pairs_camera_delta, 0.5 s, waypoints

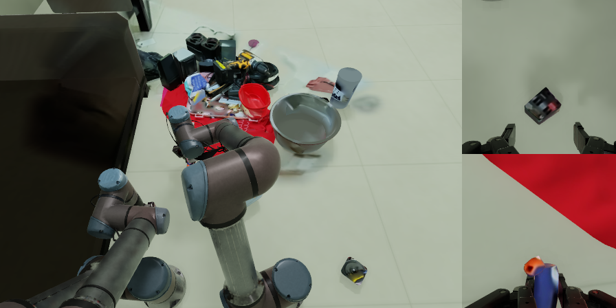R -182 28 1215, 2 56 83, 99 9 -8, 30. L -351 248 1054, 1 56 83, -99 12 -6, 71. Camera 1066, -2 -56 -83

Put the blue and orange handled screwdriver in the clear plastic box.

R: position x=+14 y=-4 z=-13 rotation rx=+0.3 ry=+0.2 rz=-0.9 grip=-30 | L: position x=+0 y=+0 z=+0 grip=+1
